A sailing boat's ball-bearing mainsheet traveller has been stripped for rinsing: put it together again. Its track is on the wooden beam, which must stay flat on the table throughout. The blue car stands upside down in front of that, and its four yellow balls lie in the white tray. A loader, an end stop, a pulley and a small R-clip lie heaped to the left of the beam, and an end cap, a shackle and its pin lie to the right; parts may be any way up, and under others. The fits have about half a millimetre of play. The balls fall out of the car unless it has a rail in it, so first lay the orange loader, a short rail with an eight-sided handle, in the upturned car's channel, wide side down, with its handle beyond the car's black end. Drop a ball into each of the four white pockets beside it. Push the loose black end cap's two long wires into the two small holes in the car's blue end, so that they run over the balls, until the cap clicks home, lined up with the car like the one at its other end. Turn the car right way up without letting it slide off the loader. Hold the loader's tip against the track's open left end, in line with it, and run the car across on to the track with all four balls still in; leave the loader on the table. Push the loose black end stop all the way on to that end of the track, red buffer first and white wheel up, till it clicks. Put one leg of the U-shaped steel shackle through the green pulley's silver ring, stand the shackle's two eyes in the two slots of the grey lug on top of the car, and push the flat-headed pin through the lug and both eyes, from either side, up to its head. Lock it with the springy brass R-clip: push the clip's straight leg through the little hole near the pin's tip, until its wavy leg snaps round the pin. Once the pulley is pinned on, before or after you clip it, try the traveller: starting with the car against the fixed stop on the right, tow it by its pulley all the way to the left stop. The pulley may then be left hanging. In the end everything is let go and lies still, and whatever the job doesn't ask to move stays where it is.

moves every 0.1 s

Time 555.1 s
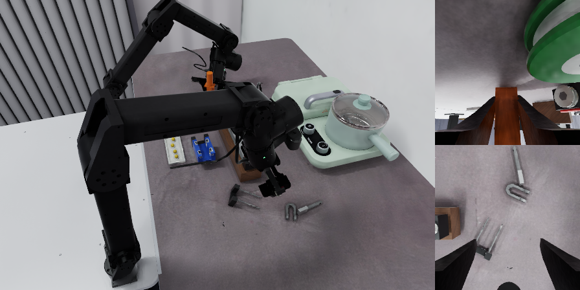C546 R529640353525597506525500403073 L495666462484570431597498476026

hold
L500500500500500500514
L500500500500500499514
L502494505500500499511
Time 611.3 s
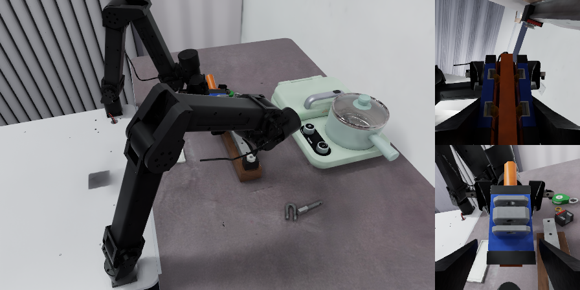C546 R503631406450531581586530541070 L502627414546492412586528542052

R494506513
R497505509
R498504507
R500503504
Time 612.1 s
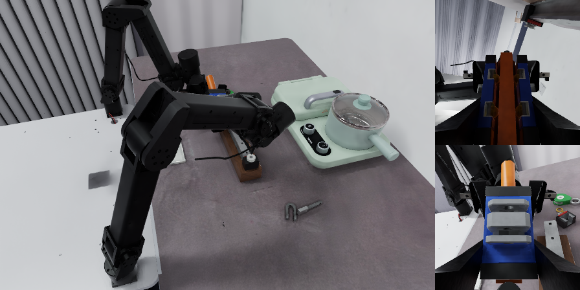C546 R502633409451532581586530541052 L502627414546492412586528542052

R500501501500500499490
R500501501500500499490
R500500500500500499490
L501499500500500501518
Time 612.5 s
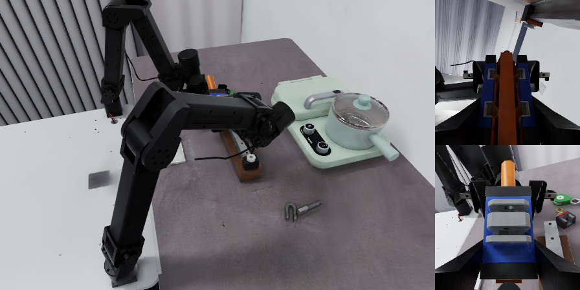C546 R502633409451532581586530540052 L502627414546492412586528542053

L501500500500500501518
L501501500500500501514
R498494501503499502490 L499505499
R498494501503499502490 L499504500
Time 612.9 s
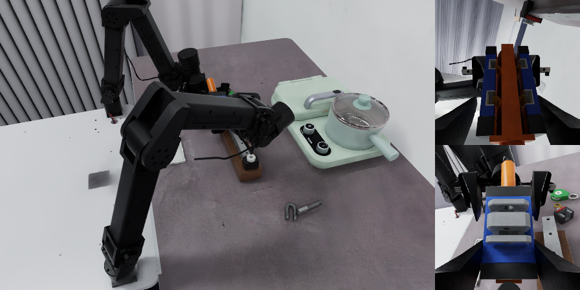C546 R502634409452535581587530539052 L502626415547491412586527543069

R498494501503499502490 L499503500
R499495501 L499503499
R500497501 L495503507
L491503514
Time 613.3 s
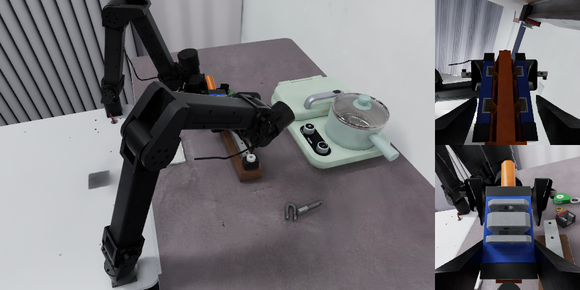C546 R502633409451532581587530540052 L502628416547493412585529544069

L486502525500500501500
L483500531499500501500
L485502536496497512500
L487504537492493523500
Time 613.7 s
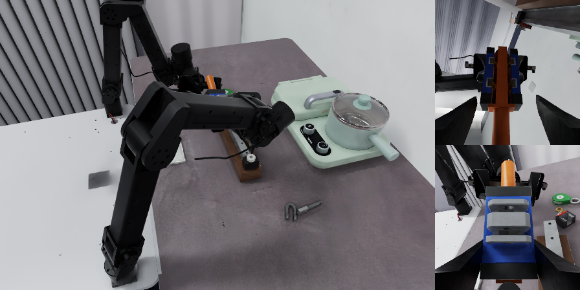C546 R502633409451532581586530540052 L497629427550494414582534545069

R500501510498501497490 L490505538489490532492
R500501520496502493490 L492508539488488536492
R503507537492505487490 L493509539488487538490
R505512547489508483490 L493510539487487539494
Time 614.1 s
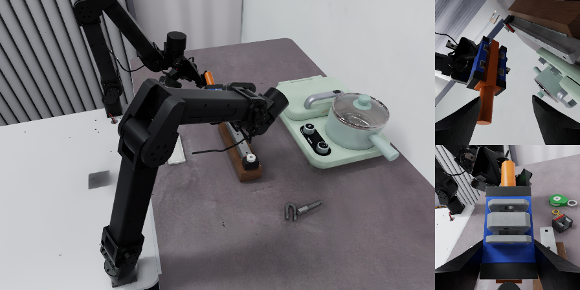C546 R501634418455540580589524538052 L494630445565508425548572550058

R507519551488508481490 L492511539487488539492
R509524549487508480490 L491511539487487539494
R510529545487508481490 L489512538486488539492
R511531543488507481490 L488512538486487539494
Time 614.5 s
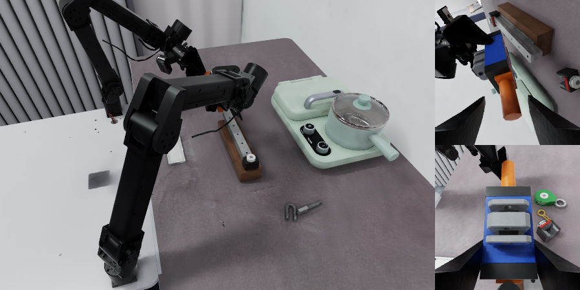C546 R501642437470559575595510531052 L492634461569529434500591540049

R510534541487505484490 L487512537487487538492
R510536539486504487490 L487510536488487537495
R509532529488504491490 L488507528490490531495
R508526520490504493490 L489505521491492525500
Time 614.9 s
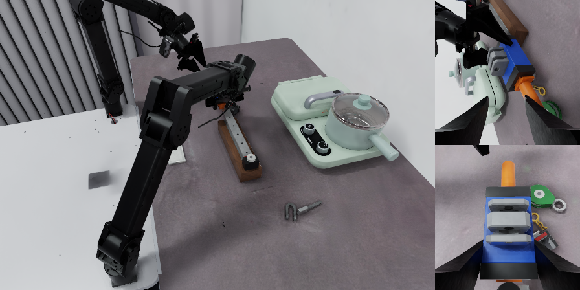C546 R501653451478572566596503529052 L489638475563549440457587525041

R509518508492504495490 L495505510492493521500
R509507502496503496490 L500506504492493520500
R508500500499503496490 L506509504490490527500
R508500501500502496490 L509512506487486535500
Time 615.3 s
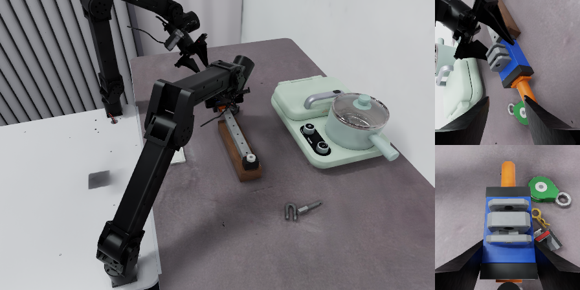C546 R501656452479575563596504528052 L490641478554560441432572512040

R509501500500503496490 L509514506486484540500
R508500501500502496490 L507514506485483541500
R507500501500502497490 L506513506485483541500
R504498501 L506513505485483542500
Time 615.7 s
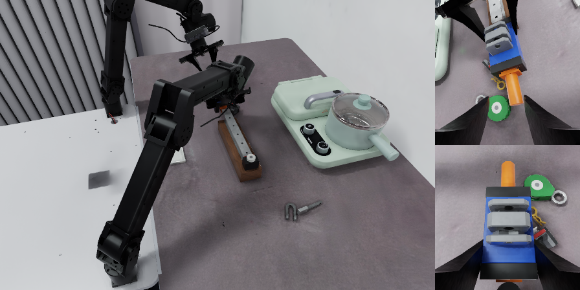C546 R503656452482576563596501527052 L495647482533572439406532487040

R503499501 L504510503488487535500
R502499501 L501507501490489527500
L498501499494494515500
L498499497496497507500
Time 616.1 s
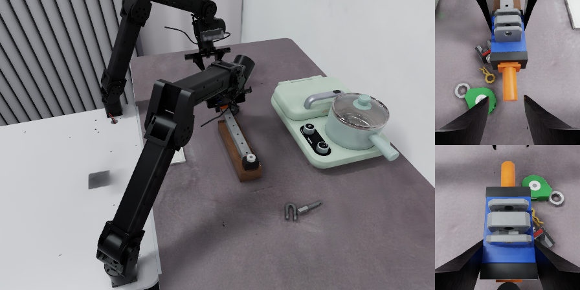C546 R504656452483576563597501526052 L496650483520574435403503474040

L498497497498499503500
L499497497
L499497498
L499498498
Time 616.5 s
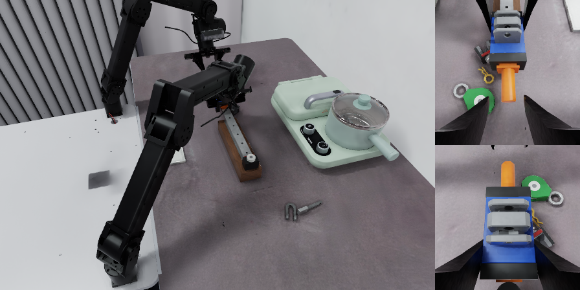C546 R504656452483576563597500526052 L495650483519574435404501473040

L499499498
hold
hold
hold
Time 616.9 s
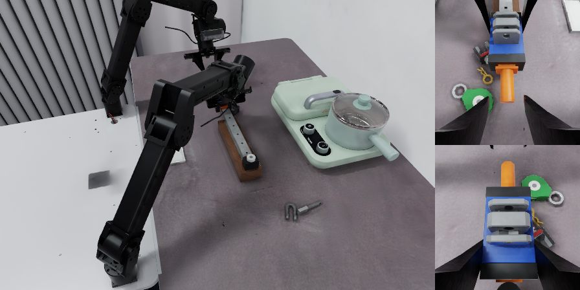C546 R504656452483576563597501526052 L495650483518573435404500474040

hold
R501500498 L502501496
R503500497500501499490 L503503493499500499500
R503501496 L504507490
R503501495 L504509490499500498500
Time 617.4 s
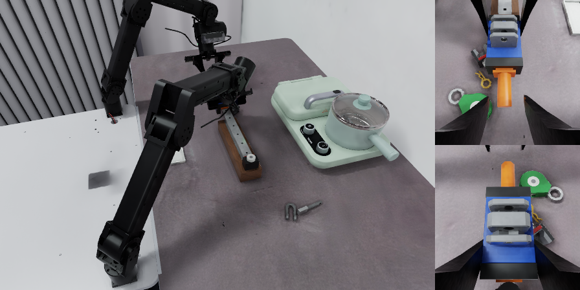C546 R504657451483576562597500525052 L496652480518572433403500474040

R502497495 L505510489
R501496495502499500490 L506511488
R501496495 L506511488499499498500
R500496495 L506510488
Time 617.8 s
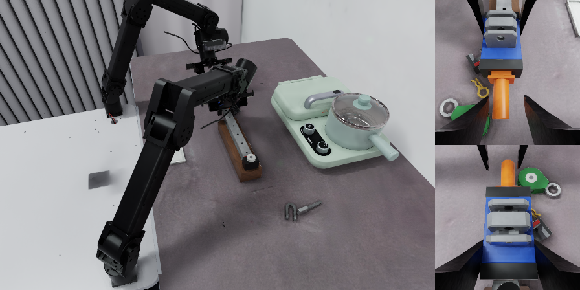C546 R505657449484576563597500524052 L497656475518571432403500474040

R499496494 L505508491
R499496494 L505505494
R500497493 L504503496
R501499494 L503502497
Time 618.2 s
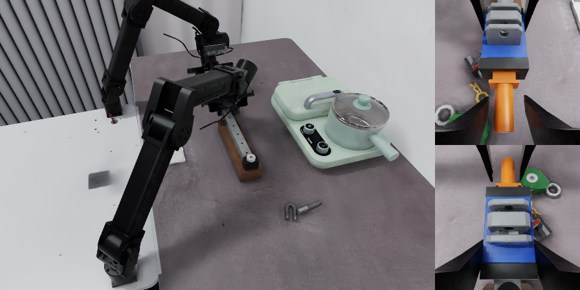C546 R505657448483575564597500525052 L498658472519571432404500473040

R501499495 L502501499
R501499496
R501500497 L501499501500500499468
R501500497 L501499500500500499468
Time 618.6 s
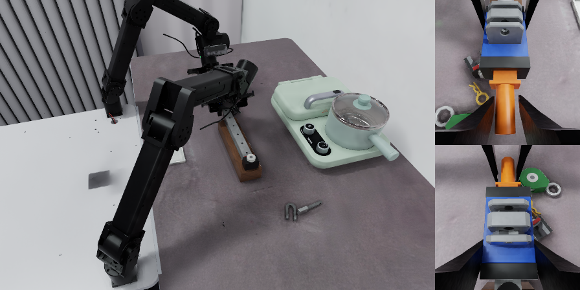C546 R505656448483575564597500526052 L498659472519571432404500473024

R501499497 L501499500500500499481
R501500498 L501499500500500499490
R501500498 L501499500500500499490
R501500498 L501499500500500499490
R501500498
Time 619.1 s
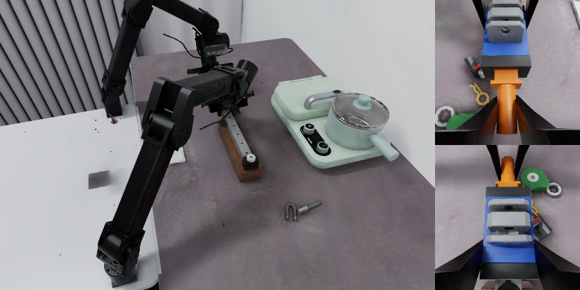C546 R505656447483575564597500526052 L498659472519571432404501473020

hold
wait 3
R501500499
R501500497 L501500499
R502501495
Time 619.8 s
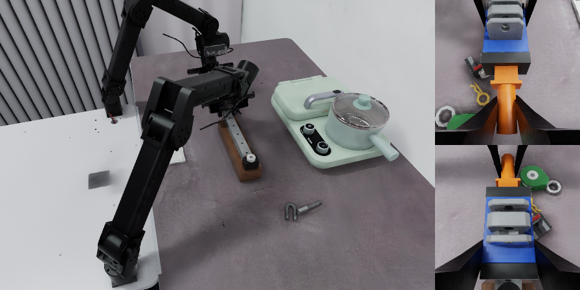C546 R506656446483575564597500526052 L498659472519571433404501474020

R502501494
R502500494
R502501494
R501501494
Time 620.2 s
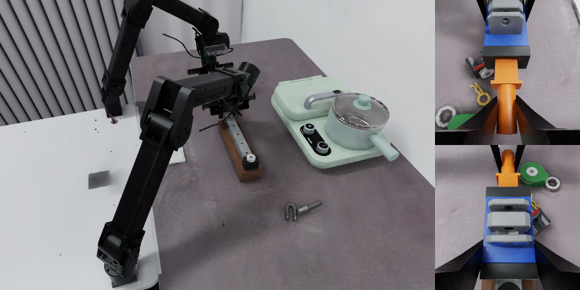C546 R506656444483575564597500525052 L498659472520571433404501473020

R501501494
R502501492
R502501492
R501501493
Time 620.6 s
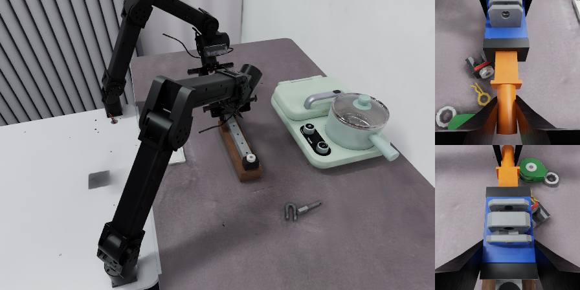C546 R507656441483575564597500525052 L498659472520571433404502473020

R501501494
R501501494
R500501494499499500490
R501501494
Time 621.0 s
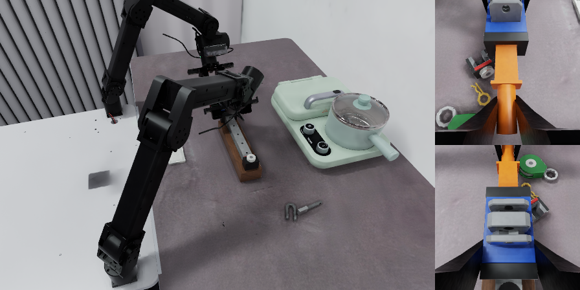C546 R508656439483575564597500525052 L498659472520571433404502473020

R501502493
R501502492
R501502493
R501501493
